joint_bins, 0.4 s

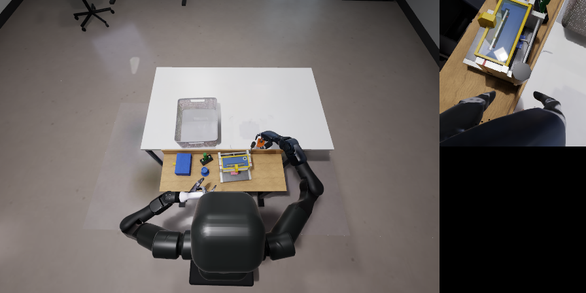R joints -55 -49 39 16 -3 2 45, 514 -228 150, -19 47 -86, 90 44 4, 51, tips -18 87 169, -19 155 180, -22 93 113, -40 97 114, -58 100 109. L joints -13 51 -43 -33 136 4 35, 278 76 146, 88 -48 -3, -47 -88 5, 69, tips -12 95 158, -13 184 161, 3 107 105, 22 112 108, 41 115 108. Camera 80 18 1116, 40 -1 -92, 0 -100 1

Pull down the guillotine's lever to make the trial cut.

122 133 127 136 137 134 137 156 128 128 128 128 128 128 128 128 128 128 128 128 128 128 128 128 128 128 128 128 128 128 242 128 128 128 128 128 128 128 128 128 128 128 128 128 128 128
